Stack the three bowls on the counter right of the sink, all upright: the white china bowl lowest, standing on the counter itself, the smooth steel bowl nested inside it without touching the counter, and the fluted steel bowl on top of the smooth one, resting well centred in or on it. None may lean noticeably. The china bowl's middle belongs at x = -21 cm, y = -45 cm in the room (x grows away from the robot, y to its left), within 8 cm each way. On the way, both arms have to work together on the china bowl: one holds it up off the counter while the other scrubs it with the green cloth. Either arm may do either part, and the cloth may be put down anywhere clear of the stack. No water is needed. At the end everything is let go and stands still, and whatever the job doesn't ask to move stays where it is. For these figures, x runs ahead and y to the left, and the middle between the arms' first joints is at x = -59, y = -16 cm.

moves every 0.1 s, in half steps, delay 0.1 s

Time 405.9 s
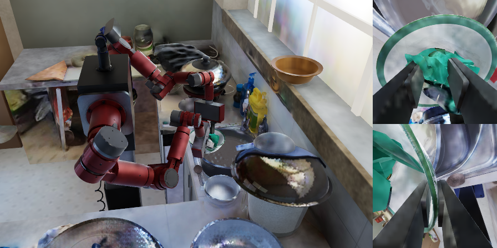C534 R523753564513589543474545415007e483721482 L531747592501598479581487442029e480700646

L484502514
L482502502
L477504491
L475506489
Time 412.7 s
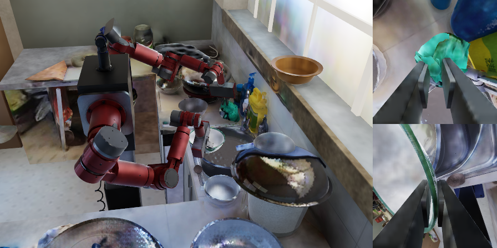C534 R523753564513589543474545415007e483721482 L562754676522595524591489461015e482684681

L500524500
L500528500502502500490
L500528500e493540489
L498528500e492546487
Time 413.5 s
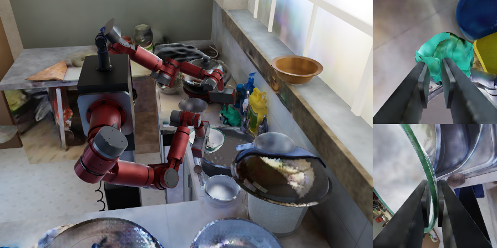C534 R523753564513589543474545415007e483721482 L562764676522594525591489460015e480693677

L500502500500500500526e495518495
L499504496498500500515
hold
hold
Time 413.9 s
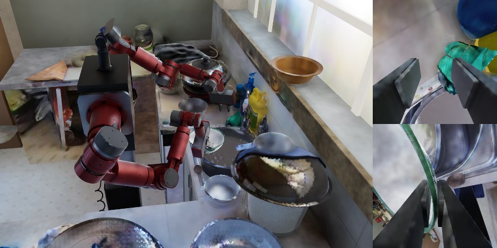C534 R523753564513589543474545415007e483721482 L562765676522594525591489460040e480695676

hold
L491462489
L483424479
L491452489
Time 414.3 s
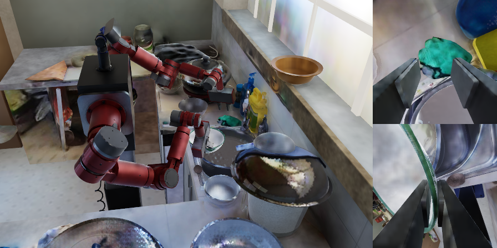C534 R523753564513589543474545415007e483721482 L560760674522594525591490460040e480695677

L500488498
hold
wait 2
R498498488500514500493
R497498475500526500493
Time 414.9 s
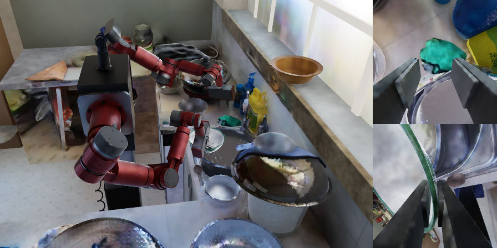C534 R523752563514589543472545415007e483721481 L560756674522594525591489460040e479693679

R495500477500520500493
R495498477500522500493
R498498473500528500493
R497500479500522500494
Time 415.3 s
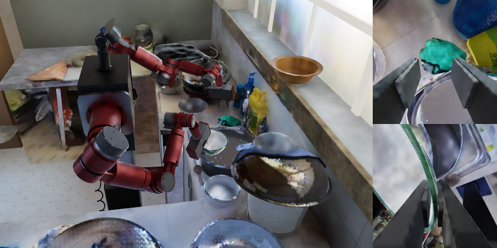C534 R523751558522589539456545422007e479725480 L560756674522594525591489460040e479693679

R495500479500522500494
R495498475502528500494
R496498481502520500494
R494498481500520502494
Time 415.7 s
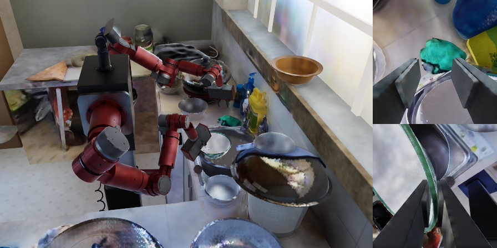C534 R522751553529589535443546432007e476728480 L560756674522594525591489460040e479693679

R495498475500528500494
R496498483500520500494
R494498483500520502494
R495496477502528500494
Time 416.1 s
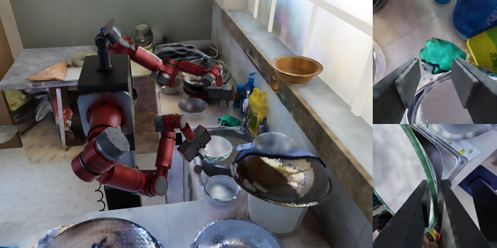C534 R522750548535589529431545443007e473729480 L560756674522594525591489460040e479693679

R496498483502520500494
R494498481500520500494
R495496475500526500494
R494498481500520500494
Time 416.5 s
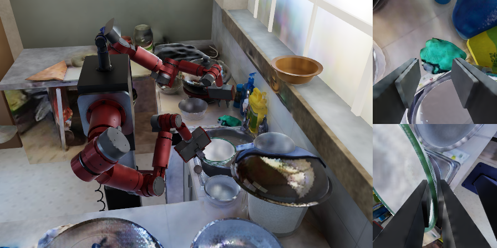C534 R521749543540589523422546457007e470731481 L560756674522594525591489460040e479693679

R494498481500520500494
R493496475500526500494
R493496477500524500494
R493496479502520500494
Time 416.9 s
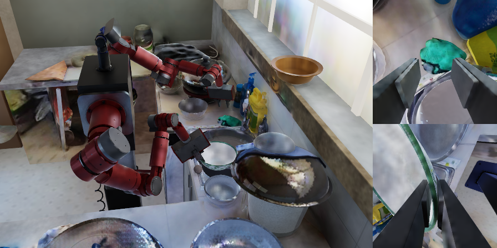C534 R520748538543589515416546472007e467731483 L560756674522594525591489460040e479693679

R493496477502522500494
R491498475500522500494
R494498485500512500494
R496498485500512500494
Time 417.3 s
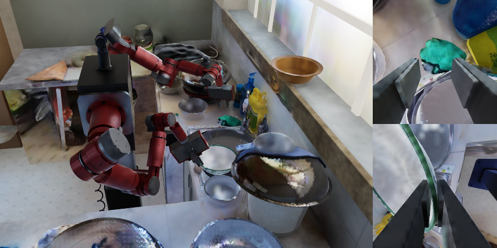C534 R519747533545589509413546486007e465732484 L560756674522594525591489460040e479693679

R493498477500520500494
R491498475500520500494
R494498483500514500494
R492498483500514500494
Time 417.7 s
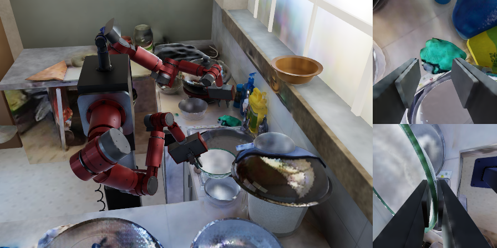C534 R517747528546589503411546497007e463733484 L560756674522594525591489460040e479693679

R491498475500518500494e503500496
R491500475500520502494e503500496
R495498479500516500494
R493498481500516500494
